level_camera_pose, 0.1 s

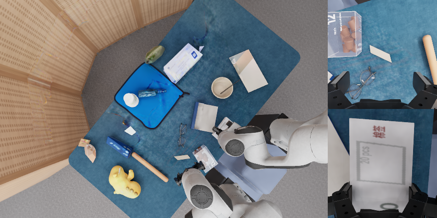R 329 1100 -78, 14 99 10, 78 -5 -62, 65. L 117 939 -235, 0 100 0, -84 0 -54, 85. Camera 1167, 0 100 5, 100 0 0
R582775231514599510578495438065 L529735191500600500416500446085

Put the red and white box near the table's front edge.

R591781227511599513577500436025
